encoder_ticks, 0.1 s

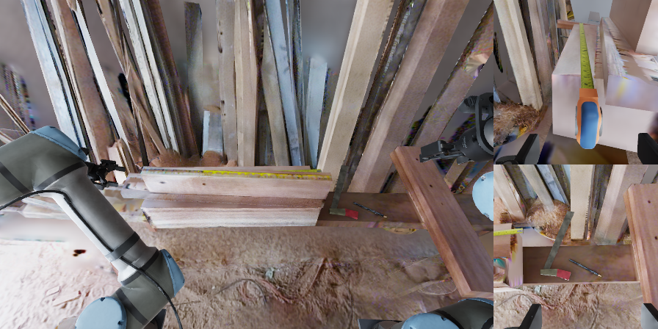R joints -73 -55 -112 -79 83 16, 374 -437 504, 45 -1 -89, -2 -100 1, 88. L joints -38 -140 -74 -123 52 155, 544 583 153, 4 -95 -30, -98 -9 16, 88. Camera -86 39 994, 65 3 -76, 4 -100 0
1213,1423,776,1151,2992,2230,88,1613,459,1211,651,2635,3813,88

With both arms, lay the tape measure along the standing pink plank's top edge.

1213,1423,776,1151,2992,2230,88,1615,418,1231,632,2626,3869,88
